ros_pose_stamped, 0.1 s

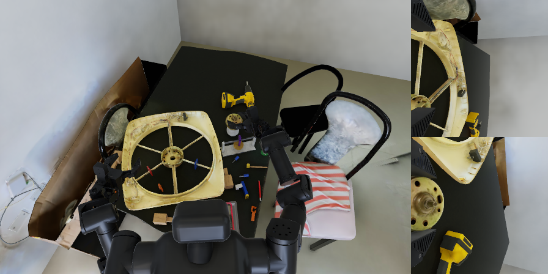R 749 -198 129, 70 55 -46, 63 -78 2, 79. L 481 329 220, 92 -28 -27, -29 -96 2, 108. Camera -105 -22 1185, 57 -1 -82, -4 -100 -2
right_pose: {position: {x: 0.7488, y: -0.1975, z: 0.1292}, orientation: {x: -0.804, y: -0.291, z: -0.492, w: 0.163}}
right_gripper: {position: 0.0787}
left_pose: {position: {x: 0.4811, y: 0.3288, z: 0.2199}, orientation: {x: 0.790, y: -0.111, z: 0.596, w: 0.097}}
left_gripper: {position: 0.1078}

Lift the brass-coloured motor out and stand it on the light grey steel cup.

right_pose: {position: {x: 0.7484, y: -0.1977, z: 0.1274}, orientation: {x: -0.806, y: -0.290, z: -0.489, w: 0.165}}
right_gripper: {position: 0.1003}
